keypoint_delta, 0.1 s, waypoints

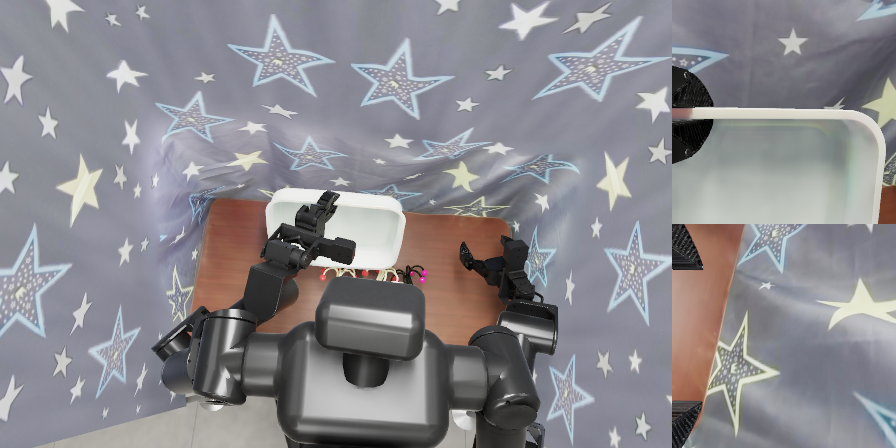R 416 1195 344, -14 58 80, 99 0 17, 105. L 0 1030 403, 41 55 73, -4 81 -58, 6. Camera 1396, 1 95 31, 100 -1 0

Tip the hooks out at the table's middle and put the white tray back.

L454509498492533464492551464
